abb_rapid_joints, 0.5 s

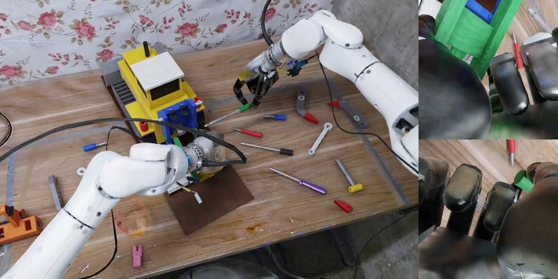R joints -1 -35 -45 -56 -25 17 59, 640 -196 125, -38 43 -82, -93 -19 33, 14, tips 54 -142 239, 54 -166 239, 48 -134 149, 70 -130 139, 78 -143 115. L joints 21 35 48 -110 95 -51 -24, 525 -15 114, 61 13 -78, 19 -98 -1, 66, tips -33 120 243, -35 198 243, -7 148 143, 14 148 139, 24 161 123. Camera 64 92 893, 54 -16 -83, -29 -96 0
T_ROB_R: MoveAbsJ [-1.0,-35.4,-45.3,-55.7,-24.7,17.4,58.9], vmax, fine, tool0;
T_ROB_R: g_MoveTo 13.6;
T_ROB_R: Set_thumb [53.9,-142.4,238.6];
T_ROB_R: Set_index [53.9,-166.4,239.1];
T_ROB_R: Set_middle [48.3,-134.0,149.1];
T_ROB_R: Set_ring [70.2,-130.1,139.0];
T_ROB_R: Set_little [78.3,-142.9,115.4];
T_ROB_L: MoveAbsJ [21.1,34.8,48.5,-109.6,95.1,-51.5,-23.9], vmax, fine, tool0;
T_ROB_L: g_MoveTo 65.7;
T_ROB_L: Set_thumb [-33.2,120.2,243.0];
T_ROB_L: Set_index [-34.5,197.6,243.5];
T_ROB_L: Set_middle [-6.8,147.5,142.6];
T_ROB_L: Set_ring [13.8,148.2,139.1];
T_ROB_L: Set_little [24.2,161.2,122.7];

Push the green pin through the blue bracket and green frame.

T_ROB_R: g_MoveTo 0.0;
T_ROB_R: Set_thumb [53.9,-142.3,238.7];
T_ROB_L: MoveAbsJ [19.6,34.5,48.9,-106.9,96.6,-51.3,-21.7], vmax, fine, tool0;
T_ROB_L: g_MoveTo 22.8;
T_ROB_L: Set_index [-34.6,197.8,243.5];
